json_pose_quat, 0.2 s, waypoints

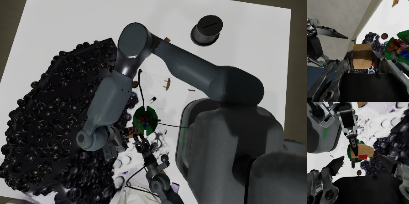R 360 6 374, -29 -1 -96, 84 48 -26, 99. L 330 -4 338, 59 -78 -19, -46 -14 -88, 47. Camera 246 -89 1187, 2 -12 -99, -99 -16 0
{"right": {"position": [0.360, 0.006, 0.374], "rotation": [0.124, -0.505, -0.851, 0.077], "gripper": 0.099}, "left": {"position": [0.330, -0.004, 0.338], "rotation": [0.058, -0.405, 0.655, -0.635], "gripper": 0.047}}

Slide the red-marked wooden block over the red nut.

{"right": {"position": [0.368, 0.006, 0.372], "rotation": [0.131, -0.517, -0.841, 0.093], "gripper": 0.100}, "left": {"position": [0.328, -0.006, 0.338], "rotation": [0.075, -0.394, 0.664, -0.631], "gripper": 0.004}}
